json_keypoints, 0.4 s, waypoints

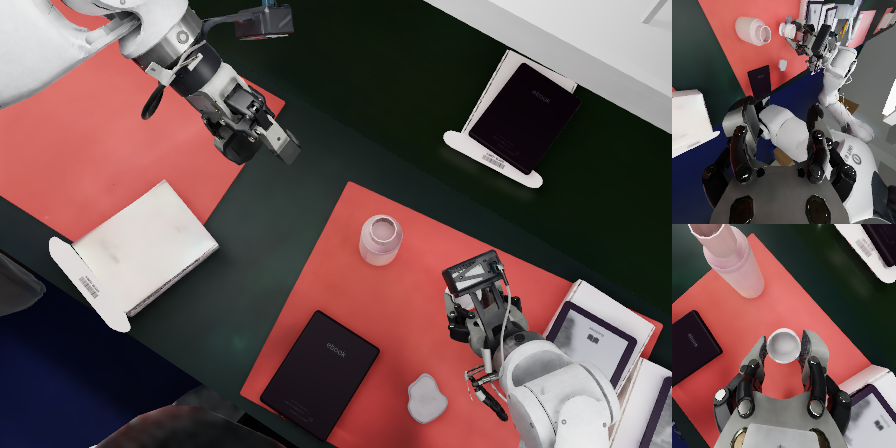R 431 -76 78, 39 58 -71, 82 -57 -1, 46. L 400 202 322, -6 -71 -70, 2 -70 71, 64. Camera 208 -2 1017, 22 14 -97, 53 -85 0
{"right": {"points": [384.1, -145.7, 163.2, 404.3, -57.0, 78.5, 458.2, -94.3, 77.6]}, "left": {"points": [406.6, 287.8, 406.0, 400.7, 172.8, 351.8, 398.8, 232.1, 291.9]}}

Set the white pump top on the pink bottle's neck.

{"right": {"points": [333.7, -135.0, 205.5, 386.6, -32.5, 171.1, 403.1, -43.6, 169.1]}, "left": {"points": [410.9, 254.5, 379.3, 390.1, 133.8, 345.6, 372.8, 183.4, 281.2]}}
